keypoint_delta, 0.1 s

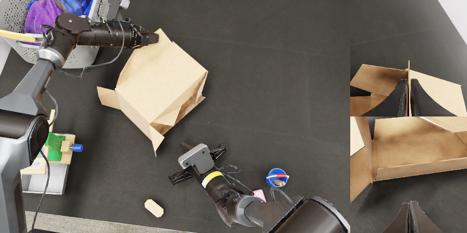R 24 806 225, -47 48 74, 85 0 53, 0. L -57 677 487, 82 50 28, 56 -58 -59, 3. Camera 854, 0 93 36, 100 0 0

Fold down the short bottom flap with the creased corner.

R478502527498501497497501497 L500500500498503503503497497
